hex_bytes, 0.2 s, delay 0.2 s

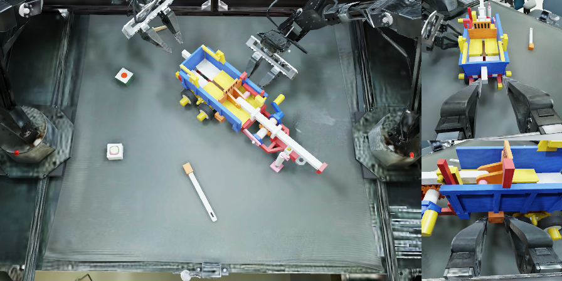R 105 923 501, -62 42 -66, -73 -1 68, 24. L -90 848 580, 65 44 -62, -69 -1 -73, 33. Camera 993, 0 93 35, 100 0 0

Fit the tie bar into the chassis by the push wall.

800800800800800800FFF80A8DB84F78C8077F96F5
